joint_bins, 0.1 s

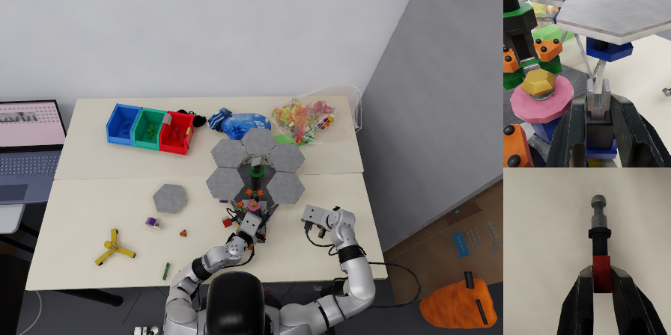R joints -57 -81 48 10 17 27 67, 315 -262 90, 26 18 -95, 92 -33 19, 12. L joints -46 15 -38 -19 -50 46 35, 336 -73 127, 81 -53 -26, -55 -83 -1, 16. Camera -16 -21 1102, 47 -2 -88, -1 -100 1

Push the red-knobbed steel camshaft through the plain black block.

136 126 121 122 144 133 120 0 128 128 128 128 128 128 128 0
